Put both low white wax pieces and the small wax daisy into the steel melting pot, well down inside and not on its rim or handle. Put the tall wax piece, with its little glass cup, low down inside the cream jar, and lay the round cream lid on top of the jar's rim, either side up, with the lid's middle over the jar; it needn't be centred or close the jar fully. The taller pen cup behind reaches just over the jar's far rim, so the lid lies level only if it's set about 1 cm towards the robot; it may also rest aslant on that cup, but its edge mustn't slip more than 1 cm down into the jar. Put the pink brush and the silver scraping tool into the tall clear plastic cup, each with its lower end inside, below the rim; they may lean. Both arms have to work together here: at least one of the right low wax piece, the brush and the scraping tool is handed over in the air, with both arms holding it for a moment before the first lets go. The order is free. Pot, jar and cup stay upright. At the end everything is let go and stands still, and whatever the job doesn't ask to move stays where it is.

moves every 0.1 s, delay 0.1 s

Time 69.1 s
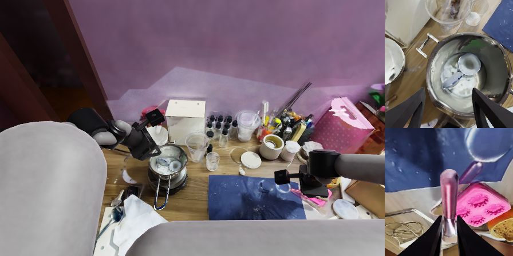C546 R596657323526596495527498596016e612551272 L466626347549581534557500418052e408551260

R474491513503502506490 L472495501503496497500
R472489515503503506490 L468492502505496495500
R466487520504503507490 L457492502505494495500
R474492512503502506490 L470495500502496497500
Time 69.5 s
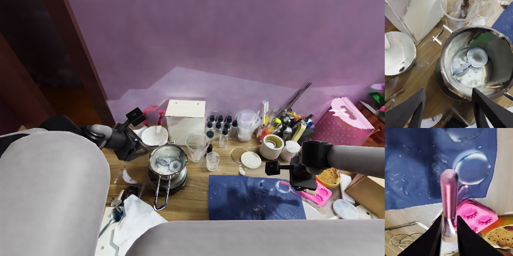C546 R585654328518598498531496595016e611552274 L454623347552575541561501421052e406542256

R476491513503502506490 L473494500503496496500
R473490513503503506490 L471492500504496493500
R467488517503503507490 L460494499504494494500
R473491511502501506490 L474496498502497497500
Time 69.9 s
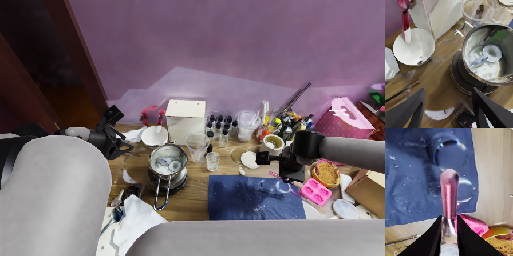C546 R576651334510599502535495594016e609555276 L442620349554568550567501426052e406534255

R475492511502502506490 L492498497
R472491513503503506490 L502499497
R465488518505503507490 L503500498
R473491510503502506490 L503500498
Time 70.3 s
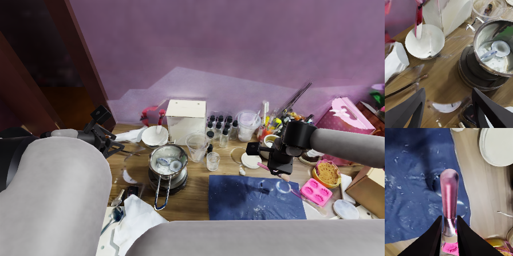C546 R566647340502600506538493592016e607558279 L439620349553567551568502427052e406532255

R475492509502502506490 L504499498
R473491513502503506490 L504499498
R466488518503503508490 L502499499
R474492511502502506490
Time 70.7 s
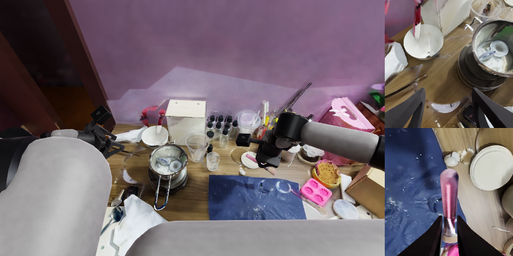C546 R555644345493599510542494591016e604562281 L439620348554567551568501427052e406532255

R478493509502502505490
R474492512502503506490
R466488518504504507490
R476492511503502505490
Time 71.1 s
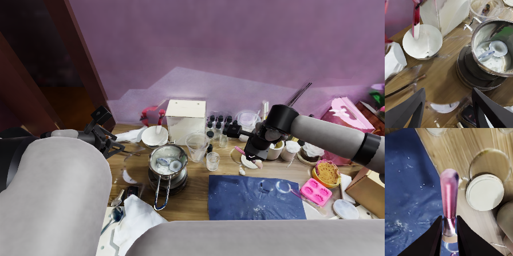C546 R545640351486598515546493588016e600566283 L439620348554567550568500427052e406532254

R477494509502502505490
R474492512502503506490
R466487518503504508490
R475491510502502506490
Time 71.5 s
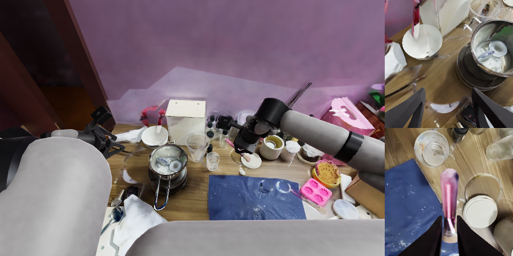C546 R535637356479596519550494586016e595571286 L439620348554567550568500426052e406532254

R478493510502502505490
R475492513502503506490
R466488518503503507490
R475491510502501505490
